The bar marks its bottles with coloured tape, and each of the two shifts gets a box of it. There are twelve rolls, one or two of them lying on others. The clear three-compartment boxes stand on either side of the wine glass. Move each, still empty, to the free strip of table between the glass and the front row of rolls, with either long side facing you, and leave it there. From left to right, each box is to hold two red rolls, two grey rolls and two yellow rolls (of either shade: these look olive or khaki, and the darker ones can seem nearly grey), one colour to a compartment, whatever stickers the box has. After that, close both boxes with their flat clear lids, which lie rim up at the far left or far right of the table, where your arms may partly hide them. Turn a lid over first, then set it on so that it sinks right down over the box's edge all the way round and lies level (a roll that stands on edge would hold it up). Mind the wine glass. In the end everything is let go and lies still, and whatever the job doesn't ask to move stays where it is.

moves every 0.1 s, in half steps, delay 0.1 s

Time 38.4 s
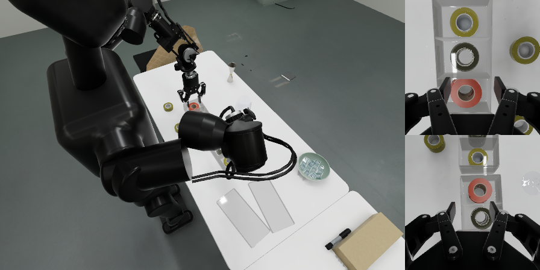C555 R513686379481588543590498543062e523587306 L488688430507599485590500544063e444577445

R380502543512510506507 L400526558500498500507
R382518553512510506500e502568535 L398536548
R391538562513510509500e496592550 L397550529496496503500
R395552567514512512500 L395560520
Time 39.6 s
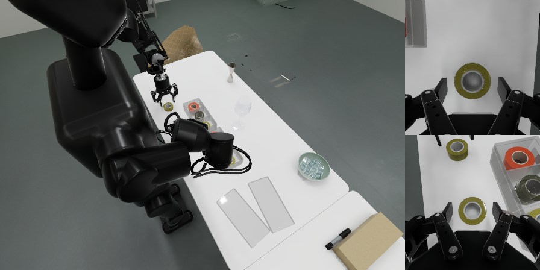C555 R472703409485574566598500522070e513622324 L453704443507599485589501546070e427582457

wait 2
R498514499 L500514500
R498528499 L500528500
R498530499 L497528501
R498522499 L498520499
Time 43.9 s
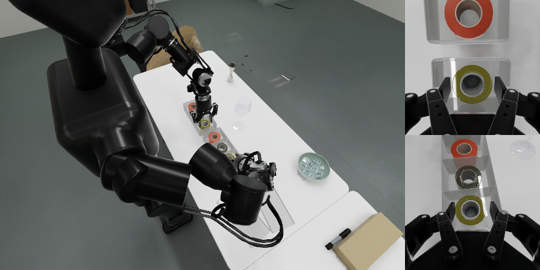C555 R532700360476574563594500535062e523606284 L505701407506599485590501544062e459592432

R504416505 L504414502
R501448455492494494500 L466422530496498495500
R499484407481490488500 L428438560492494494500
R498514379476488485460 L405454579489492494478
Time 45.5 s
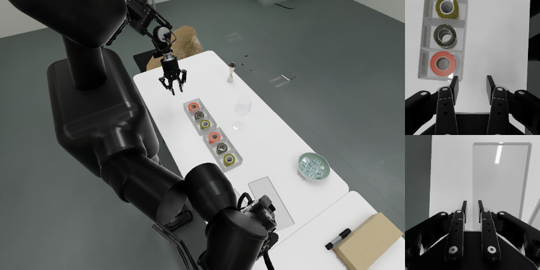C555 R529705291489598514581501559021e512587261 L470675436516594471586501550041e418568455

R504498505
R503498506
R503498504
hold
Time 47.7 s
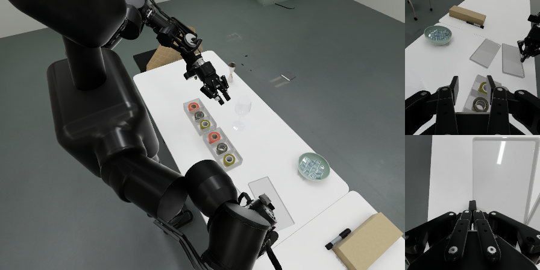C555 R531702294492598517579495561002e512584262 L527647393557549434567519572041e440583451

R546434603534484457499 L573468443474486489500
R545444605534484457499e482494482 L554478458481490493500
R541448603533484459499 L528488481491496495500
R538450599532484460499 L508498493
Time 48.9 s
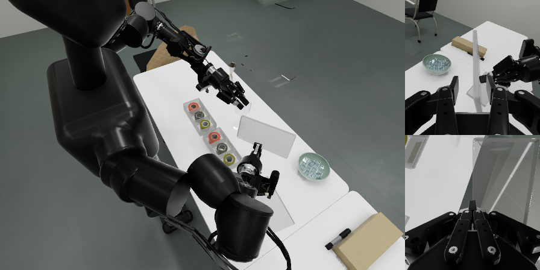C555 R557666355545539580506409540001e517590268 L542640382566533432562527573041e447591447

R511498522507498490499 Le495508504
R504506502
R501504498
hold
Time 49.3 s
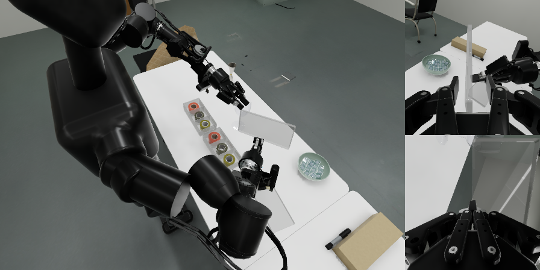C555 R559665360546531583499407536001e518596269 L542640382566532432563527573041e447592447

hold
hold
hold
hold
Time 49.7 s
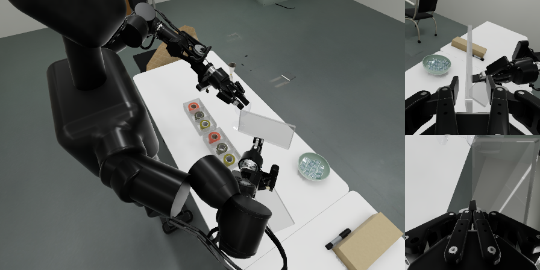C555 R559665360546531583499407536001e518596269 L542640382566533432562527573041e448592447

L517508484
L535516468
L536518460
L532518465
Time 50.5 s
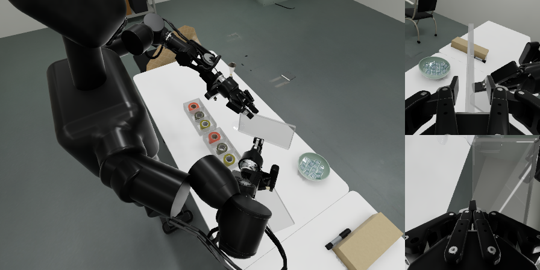C555 R559665360546531583499407536001e518597269 L551645374566533433562526574034e455597439

L499500497500500500472
L499498497498500499488
L497498496498500499488
L499498497500502500488
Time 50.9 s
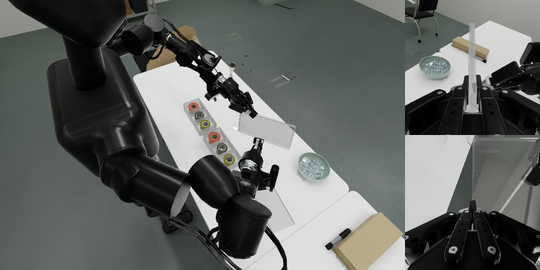C555 R559665360546531583499407536001e518597269 L551645374567533433561527574012e455597438

hold
hold
hold
hold
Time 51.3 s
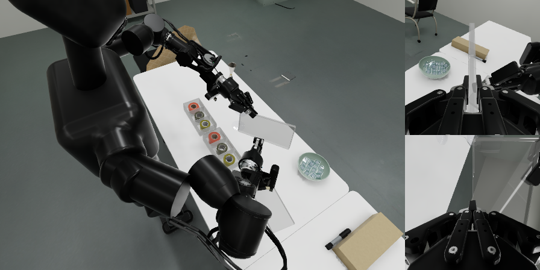C555 R559665360546531583499407535001e518597269 L551645374566533433562527574012e455597438

R500500500500500500524
R500500500500500500524
R500500500500500500518
hold
hold
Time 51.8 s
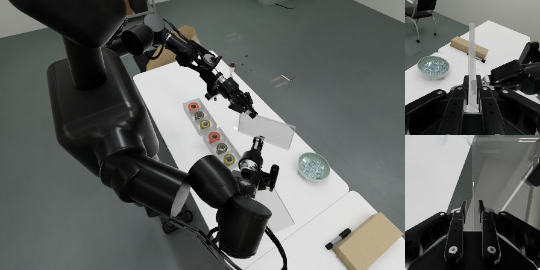C555 R559665360546531583499407535024e518596269 L551645373566533432562527574012e456597438

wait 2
R483492468497498501500
R467484438493496501500
R481512436475490505496 L482514504510500489490
R500538453458482507500e478468473 L465526507523502478490
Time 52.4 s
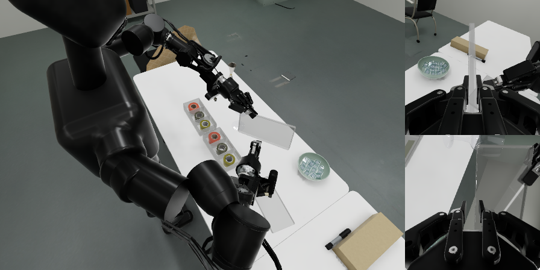C555 R555665353542537583499409541024e515593264 L550645374567533433562525574012e455597439

R514546469452478506500e495476497 L446542508530506473490
R521550477452480506500 L438548511535508467490
R519552485450478505500 L435550511537506468490
R515552488452476506500 L436548510535504468490
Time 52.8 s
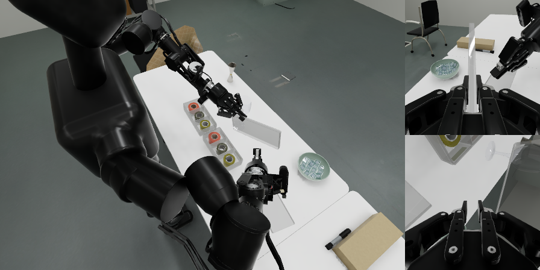C555 R556677345527567569496429570021e515588265 L540653376572532439567491574012e452596443

R515552488451474508500 L440544507534506470490e489514512
R515556485449474507500 L444546507533506472490e490522511
R516556486449476507500 L449548507531504471490
R514558487451476508500 L448548504533504472490
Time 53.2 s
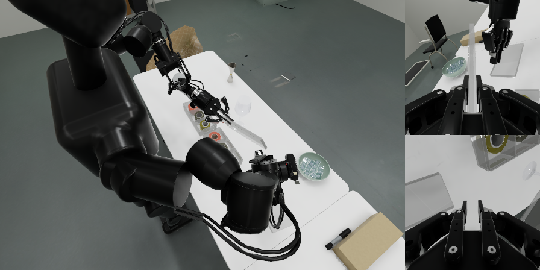C555 R558690341512590543486459590021e521588280 L529661378577529444563456564012e450598445

R514558487451476508500 L453548500533506472490
R511562483448476509500 L458546498530506473490e478560511
R508552489458480507500 L462546498529504475490e457578522
R505540494470484505500 L469540507526500475490
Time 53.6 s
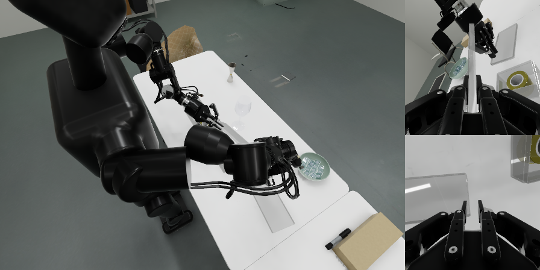C555 R561701337501600510472491596021e524594300 L520670377581525446553429547012e448607445

R502522496485492503500 L471542503527500474490
R498510499 L473544500530502473490e441584505
L473546500530502473490
L475546500531502471490
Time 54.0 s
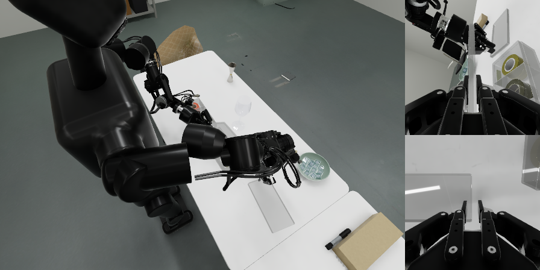C555 R561705336499600500467500594021e523600308 L515678377584518449536411527012e437623447

L479540496526502475490e455564483
L486532497519500481490e461552484
L493518501509498491490
L497508501
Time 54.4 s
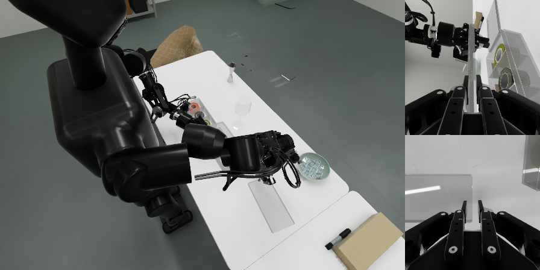C555 R561705336499600500467500594021e523601308 L511685376585513450520403509012e430634445

hold
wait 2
R500514500 L498518499501500503490
R500528500 L497536501502498505490
R500528500 L497536501e478528486
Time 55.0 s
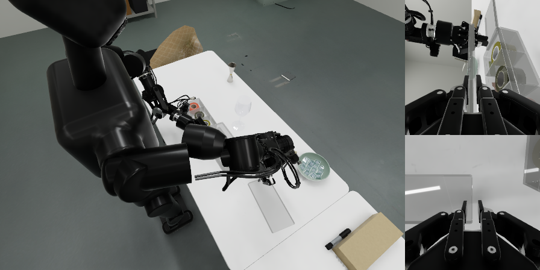C555 R561707336499600500467500595021e523602308 L511687377586514451521403508012e429635444

R500522500 L496528498e472530485
R500510500500500500479 L498516504497498501514
R500502500500500500479 L498508499500500500506
R500500500500500500489 L462500491
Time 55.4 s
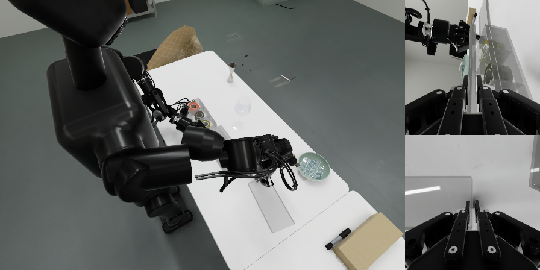C555 R561710336499600500468500595006e523605310 L511692377586516451522403508016e425640442

L423498483e429516510
L442478490477496506500e422520507
L488452510453486512500
R500462504504502500499 L519436515448486509521
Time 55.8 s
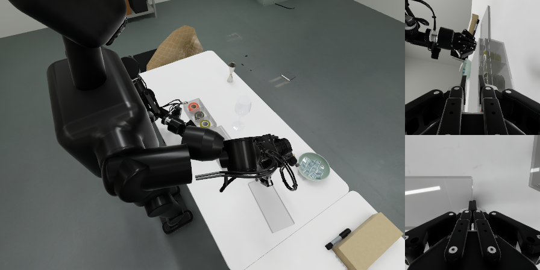C555 R561710336499600500468500595002e523604309 L502688375587512452524405519018e415642443

R501426507508502502499 L529436513448486509521
R507394526528510503499 L537434515449486507514e465522481
R504382540545516508499 L536434512448488509500e459528474
R505386543553518512499 L535434519445484510500
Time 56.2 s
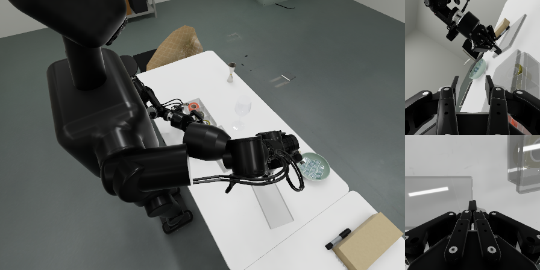C555 R560696339495599513472486595002e524594302 L509675378591501458526421555038e411644441

R505396543554520513499 L536434514446486508500
R500400543554520513499 L536434510449488507500
R499400540554520513499 L535432511449488507500e486524466
R501400541554520513499 L535432511449488507500e486530459
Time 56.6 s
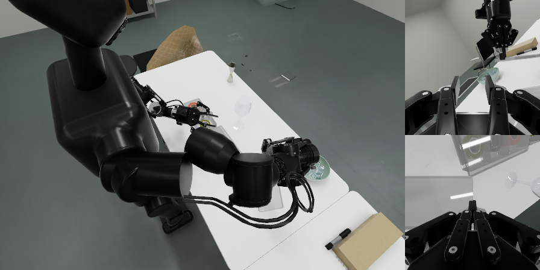C555 R560675349491586551488448585002e522587286 L516661381595493469524450583038e409648437

R499404540553520512499 L536434517446484508500
R498406539552520513499 L528446510458488507500
R498406539553520514499 L520458506470494505500
R498404539554520513499 L509480505486496502500
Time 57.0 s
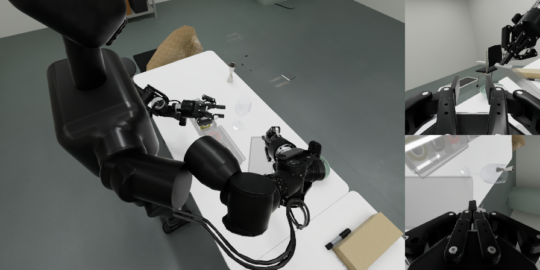C555 R559654359493559581505419559002e519586275 L523649384598490481517481597038e408652430

R497408537552518513499 L503492499
R497406537553518514499
R496408538553518514499
R494410537552518513499
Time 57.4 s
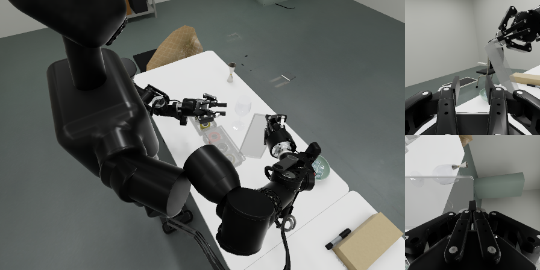C555 R559634367502522597519404522002e517588269 L524647384598490482516485598038e409653429

R495410540552518513499
R495428531542514511499e498536490
R492448525531510510499e500540491 Le493504492
R498478508517506507499 Le493504492
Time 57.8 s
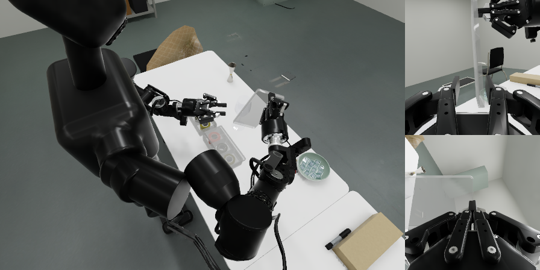C555 R558616375513490599527405486002e517593268 L524647384598490482516485598038e409653429

hold
hold
hold
hold
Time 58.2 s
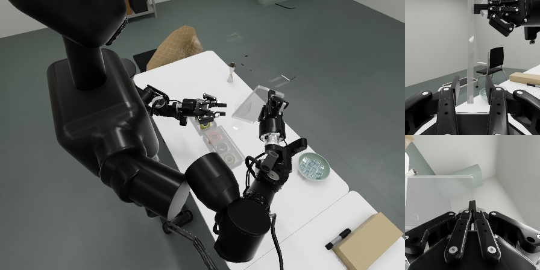C555 R558615375515486598529406482002e517595267 L524647384598490482516485598038e408653429

hold
hold
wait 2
L524498497
L551496493
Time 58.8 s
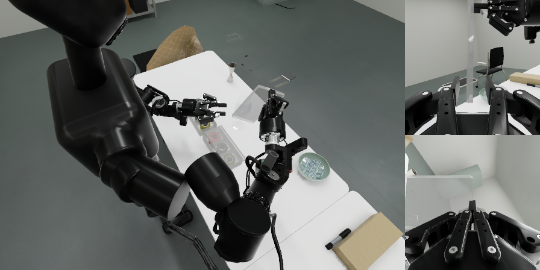C555 R558614375515485598529406481002e517595267 L525648384598490482516485598038e409653428

L558490492
L552490491
L539492494
L528494494e535488507
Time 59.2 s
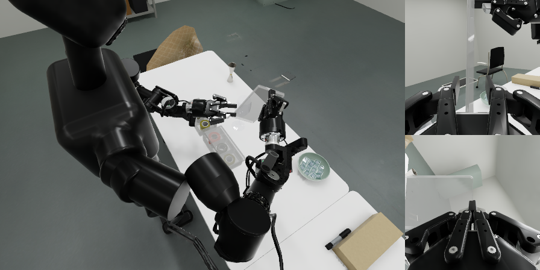C555 R558614375515485598529406481002e517595267 L535647382598490482516485598038e418653425

L514496498500502500461e521490511
L504494497501502498461
L501498503499500497474
L500498500498500499488
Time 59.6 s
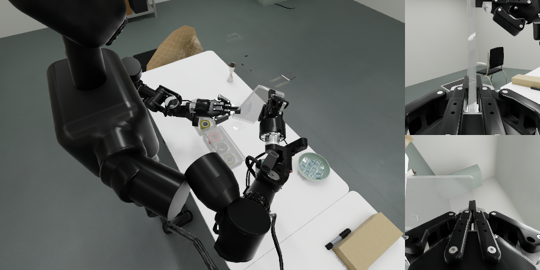C555 R558614375515485598529406481002e517595267 L538646382598490482517485597012e421652426

L500500500500500500488
L500498500500500500488
hold
hold
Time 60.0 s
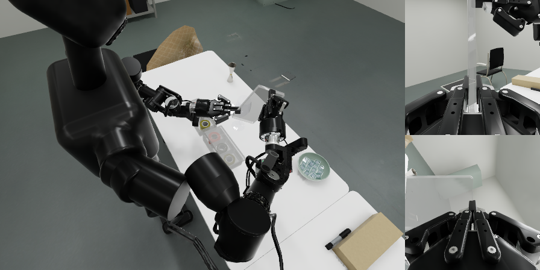C555 R558614375515485598528406481002e517595267 L538646382598490482517485597012e421652426

hold
hold
R499502502500500500524
R500502500500500500524
R500500500500500500517
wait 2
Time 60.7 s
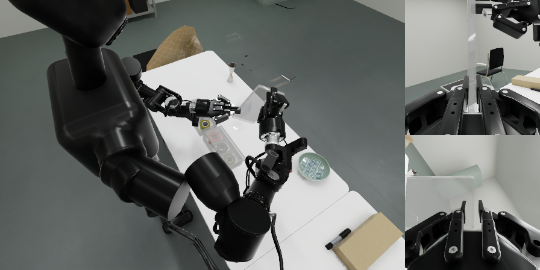C555 R558614375515485598529406481024e517595267 L538646382598490482517485597012e421652426

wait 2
R494508468497500501500
R490516434496500500500
R488552437471500499500 L469508508506500501490
R486582457452498497500 L436514514512500502490
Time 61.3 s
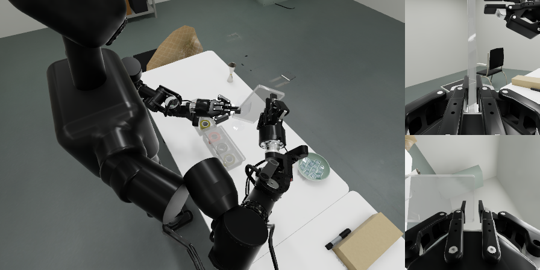C555 R556618368514491599528405487024e514594262 L537646382598489482517484597012e419652427

R487580477448496495540e481484476 L407526523521498504490
R491578491446496495540e489490490 L391528527523498503490
R488578496448496495540 L389538535529498506490
R488576498448496495532 L393544541535498507490
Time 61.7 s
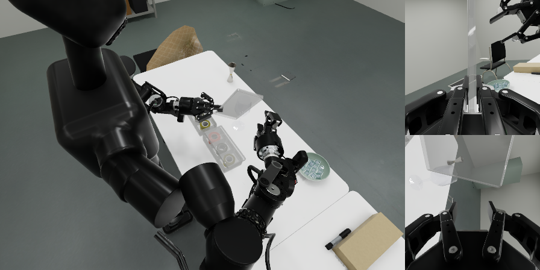C555 R554637363512529595526407525061e511590259 L518650387598493482516469594012e404649435

R487576500445494496520 L402550553544496507490e397458525
R486576502446494495509 L412556560547496509490e401456516
R485576503448494495500 L429560571549494510490
R483578502447492497500 L442560571552496509490
